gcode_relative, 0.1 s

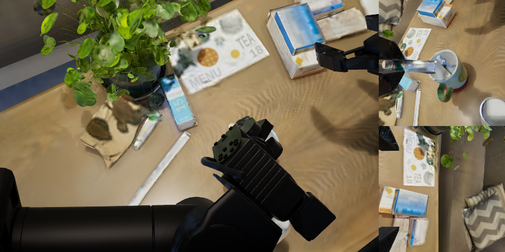R 429 -385 222, 76 2 -64, 3 -100 0, 108. L 348 -126 223, 47 -27 -84, -20 89 -40, 19. Camera 161 68 882, 33 -18 -92, -48 -88 0

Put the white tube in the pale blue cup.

T1 G91 G1 X0.0 Y0.0 Z0.0 A0.0 B0.0 C0.0 S107.1
T2 G91 G1 X-0.8 Y-5.1 Z-10.0 A0.0 B-0.4 C-0.2 S6.8
